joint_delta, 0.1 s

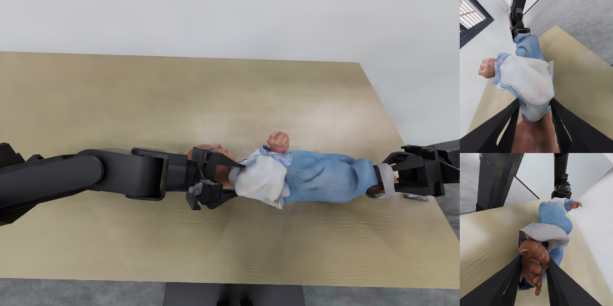R joints -14 77 43 -97 21 30 -75, 356 -309 105, -18 95 -26, 77 30 56, 37. L joints 41 -48 -74 130 18 -22 -19, 345 6 139, 9 -90 -43, -83 16 -53, 51. Torso joints 100. Base. Camera 217 24 465, 50 -1 -87, -1 -100 1

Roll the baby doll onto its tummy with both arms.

R468496505473465610517463 L519468507501604489508493
